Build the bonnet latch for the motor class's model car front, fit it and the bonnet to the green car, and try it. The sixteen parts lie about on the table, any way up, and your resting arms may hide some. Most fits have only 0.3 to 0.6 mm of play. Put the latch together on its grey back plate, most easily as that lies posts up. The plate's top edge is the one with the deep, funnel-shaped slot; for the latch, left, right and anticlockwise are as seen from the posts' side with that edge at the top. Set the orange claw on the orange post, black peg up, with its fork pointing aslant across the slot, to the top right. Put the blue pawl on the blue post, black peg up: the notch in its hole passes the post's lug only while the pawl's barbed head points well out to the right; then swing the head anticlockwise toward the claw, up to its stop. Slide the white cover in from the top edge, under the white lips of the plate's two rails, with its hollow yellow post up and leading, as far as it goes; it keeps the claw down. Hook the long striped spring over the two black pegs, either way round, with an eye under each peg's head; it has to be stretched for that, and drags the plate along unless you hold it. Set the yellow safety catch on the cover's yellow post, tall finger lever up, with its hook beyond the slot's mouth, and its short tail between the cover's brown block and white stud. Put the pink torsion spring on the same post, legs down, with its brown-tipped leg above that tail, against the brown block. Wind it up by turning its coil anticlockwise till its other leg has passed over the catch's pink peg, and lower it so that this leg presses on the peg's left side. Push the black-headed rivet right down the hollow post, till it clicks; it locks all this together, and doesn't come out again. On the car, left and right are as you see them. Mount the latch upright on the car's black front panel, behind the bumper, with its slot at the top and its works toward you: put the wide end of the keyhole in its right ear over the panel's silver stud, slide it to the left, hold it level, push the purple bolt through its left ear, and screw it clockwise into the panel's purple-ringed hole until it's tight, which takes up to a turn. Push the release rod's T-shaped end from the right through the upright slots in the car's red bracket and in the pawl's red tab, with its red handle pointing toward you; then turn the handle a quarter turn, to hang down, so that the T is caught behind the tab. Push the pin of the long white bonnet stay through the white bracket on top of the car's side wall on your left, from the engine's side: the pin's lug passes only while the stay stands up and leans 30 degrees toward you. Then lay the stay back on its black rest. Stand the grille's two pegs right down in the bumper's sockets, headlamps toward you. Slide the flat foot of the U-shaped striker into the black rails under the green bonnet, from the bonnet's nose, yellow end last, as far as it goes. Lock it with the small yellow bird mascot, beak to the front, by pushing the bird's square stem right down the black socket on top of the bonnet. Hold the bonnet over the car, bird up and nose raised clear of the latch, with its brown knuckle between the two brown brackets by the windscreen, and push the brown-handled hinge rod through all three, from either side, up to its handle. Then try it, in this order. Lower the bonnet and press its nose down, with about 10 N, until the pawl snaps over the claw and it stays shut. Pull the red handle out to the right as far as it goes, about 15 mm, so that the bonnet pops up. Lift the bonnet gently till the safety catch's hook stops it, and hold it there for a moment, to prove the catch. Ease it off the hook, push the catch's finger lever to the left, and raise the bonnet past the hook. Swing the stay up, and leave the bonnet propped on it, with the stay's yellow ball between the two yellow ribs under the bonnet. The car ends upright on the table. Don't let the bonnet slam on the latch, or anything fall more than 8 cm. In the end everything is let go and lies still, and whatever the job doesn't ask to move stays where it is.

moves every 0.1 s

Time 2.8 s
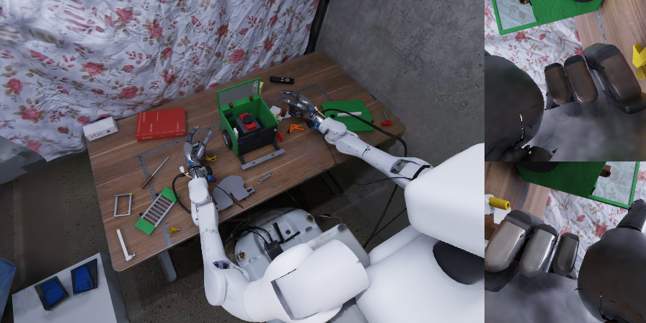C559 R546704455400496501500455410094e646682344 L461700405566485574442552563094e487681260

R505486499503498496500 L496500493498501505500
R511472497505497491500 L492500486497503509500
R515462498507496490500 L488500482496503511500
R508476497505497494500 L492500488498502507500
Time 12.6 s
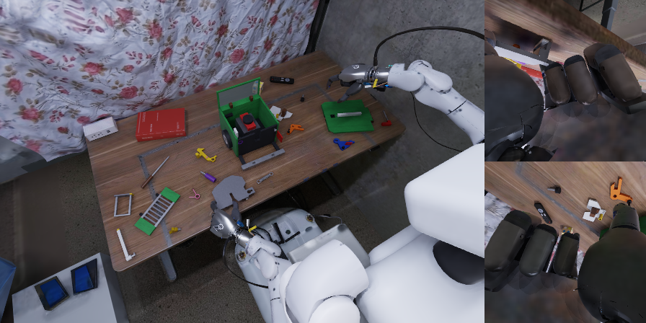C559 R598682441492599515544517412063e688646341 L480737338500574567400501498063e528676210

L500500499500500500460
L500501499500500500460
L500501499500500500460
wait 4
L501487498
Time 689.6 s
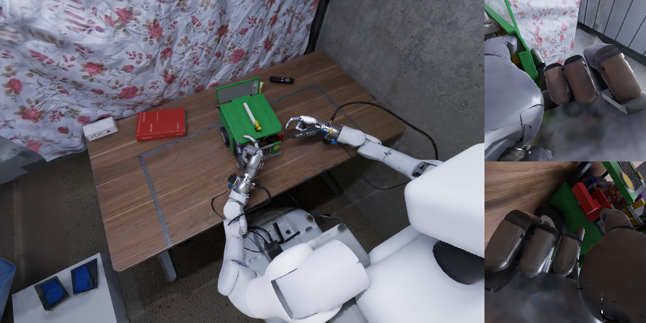C559 R552718417418549470535501406033e660679339 L498697393445469578570432522018e496685263

L500515502496500500500
L500515502495500500500
L500515502495500501500
L500515502496500501500
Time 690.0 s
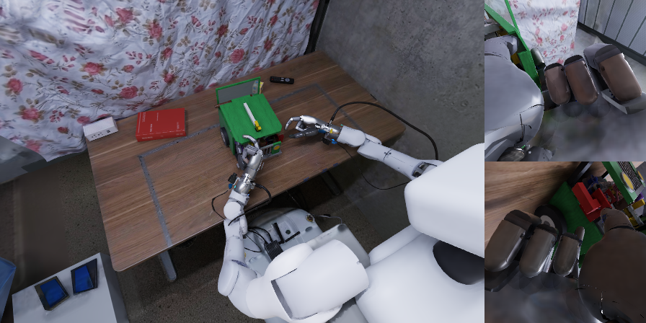C559 R552718417418549470535501406033e660679339 L498697393445469577570432523018e496685263

L500515502496501501500
L499515502496501500500
L500515502495500500500
L501515502495500501500
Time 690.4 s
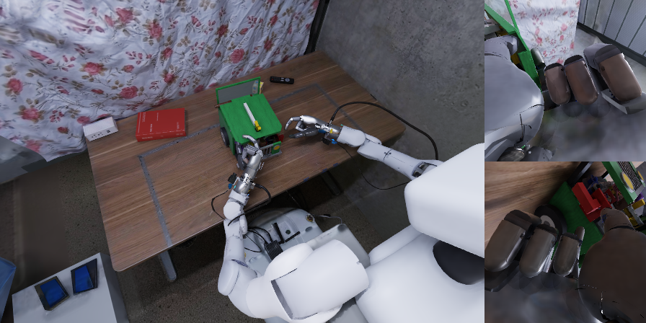C559 R552718417418549470535501406033e660679339 L498697393445469578570432522018e496685263

L500515502496500501500
L500515502496500501500
L500515502496500501500
L500515502495500500500
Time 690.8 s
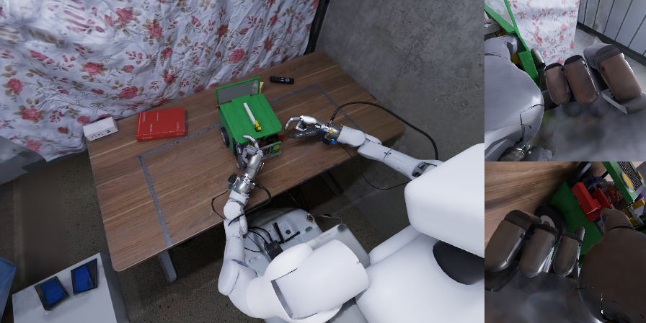C559 R552718417418549470535501406033e660679339 L498697393445469577570432522018e496685263

L500515502495500500500
L500515502495501501500
L499515502496501501500
L500515502496500501500
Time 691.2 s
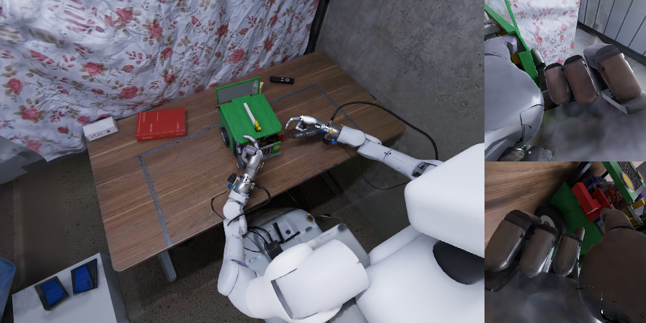C559 R552718417418549470535501406032e660679339 L498697393445469578570432522018e496685263

L501515502496500501500
L500515502495500500500
L500515502495500500500
L500515502496500501500
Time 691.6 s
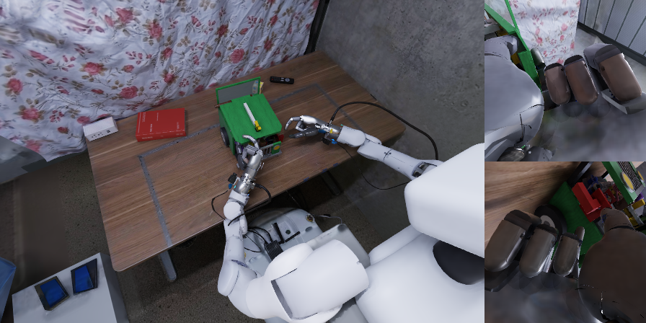C559 R552718417418549470535501406032e660679339 L498697393445469578570432522018e496685263

L500515502496500501500
L500515502496500501500
L500515502495500500500
L500509502493501499500
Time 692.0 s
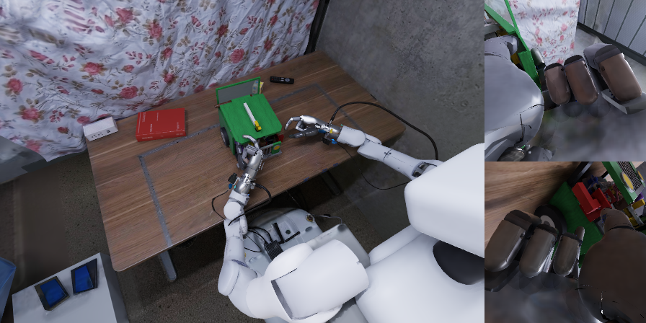C559 R552718417418549470535501406032e660679339 L498697393445469577570432522018e496685263

L500504502490501498500
L500499502490500498520
L500495501492500498520
L501496499496500499509
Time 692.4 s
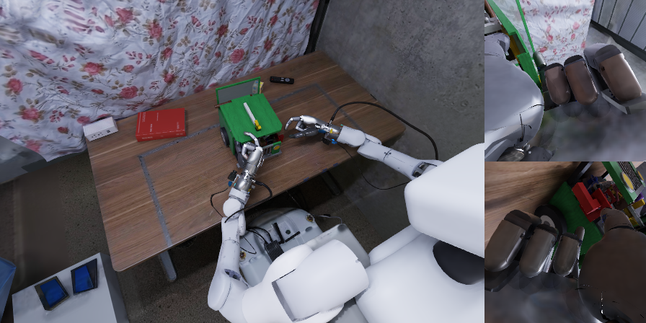C559 R552718417418549470535501406032e660679339 L498695394445480581568433530035e490682255

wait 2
L499501499
L499501500
L499501500
hold
L493501488
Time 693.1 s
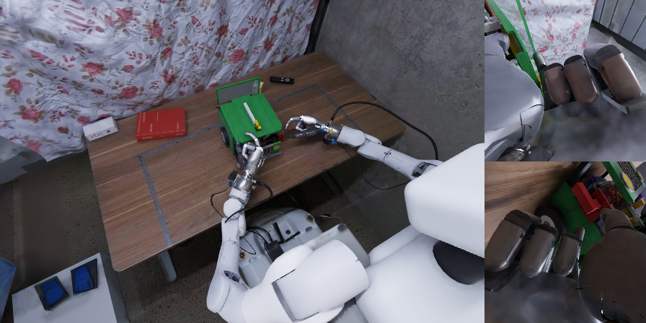C559 R552718417418549470535501406032e660679339 L498695393445481581568434531035e489681252

L487501476
L498504469497502496500
L512506468495503492500
L519507470495504491500
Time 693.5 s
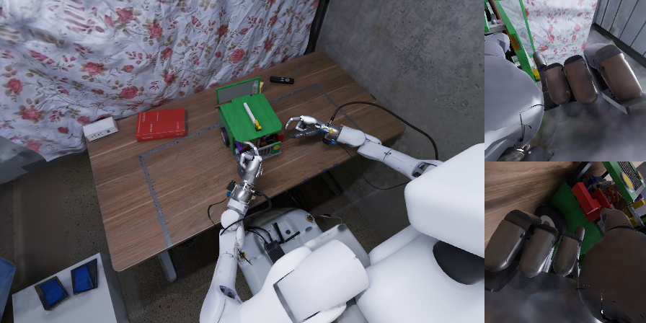C559 R552718417418549470535501406032e660679339 L498696382445488583564430532035e486678243

L520510473493504488500
L523512475492505485500
L524512478491506483505
L521513481491506483505
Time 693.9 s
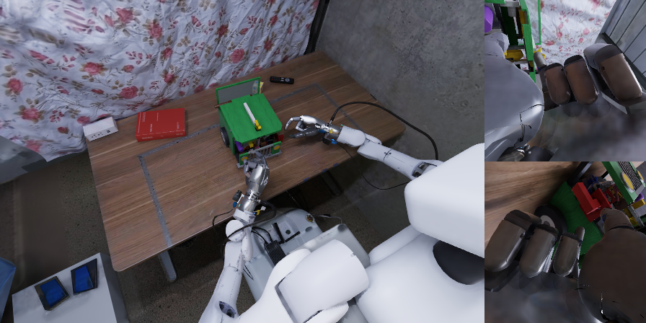C559 R552718417418549470535501406032e660679339 L505700373450509586550421536038e484674234

L519511485491506484500
L518512488491506484500
L516510492491506484500
L514511494491506484500
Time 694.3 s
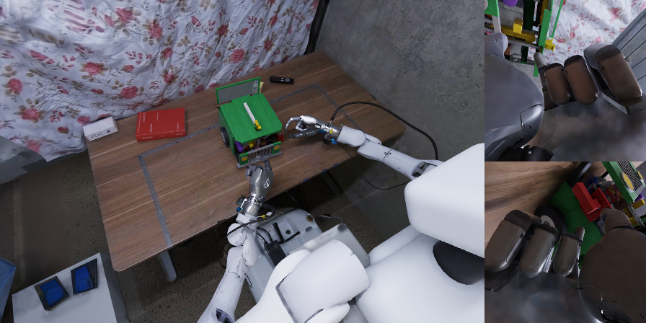C559 R552718417418549470535501406032e660679339 L511705369462530587534417544039e481670231

L512510497492506484505
L511510499492506483505
L509509503492505484500
L506508507492505484500
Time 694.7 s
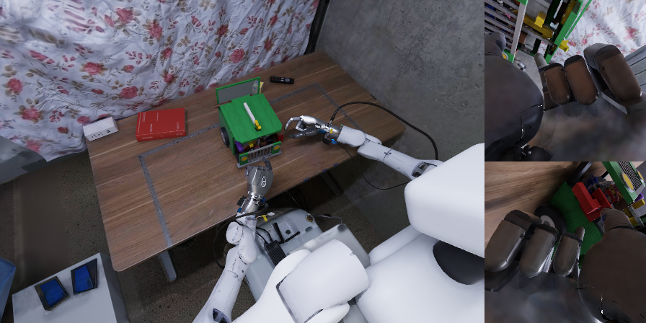C559 R552718417418549470535501406032e660679339 L515709369478549585517416552042e479668231

L504508511492506484500
L501507514492506485500
L496504517494504489500
L494501516497502493500
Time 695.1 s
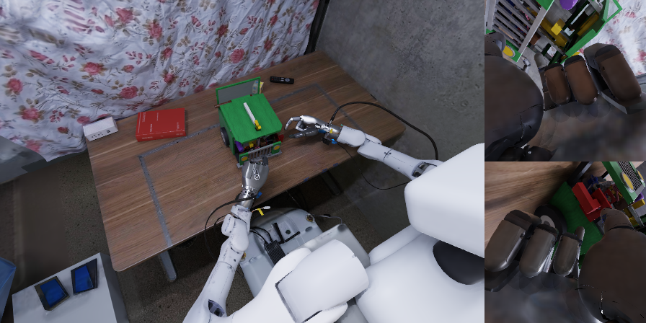C559 R552718417418549470535501406032e660679339 L515713374495560580505420560042e477668235

L495500514498501495500
L497501511499501496500
L497500510499501497500
L498501509499501497500
